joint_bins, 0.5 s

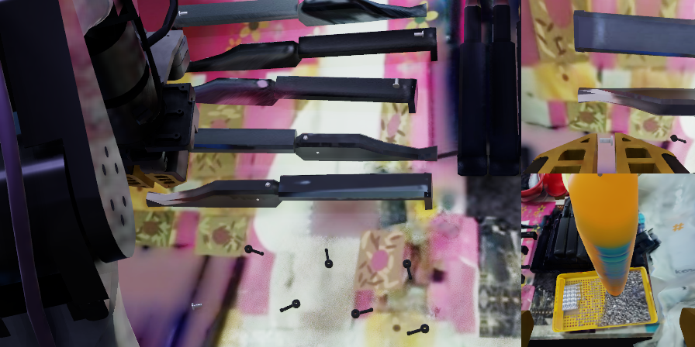R joints -41 40 64 -66 -33 -25, 191 -218 311, 83 0 -56, 0 -100 -1, 93. L joints 16 108 75 -55 0 13, 335 265 59, 3 1 -100, 5 -100 -1, 7. Camera -109 2 714, 55 22 -81, 12 -98 -18

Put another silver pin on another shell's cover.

128 128 128 128 128 128 255 128 156 167 115 128 131 6
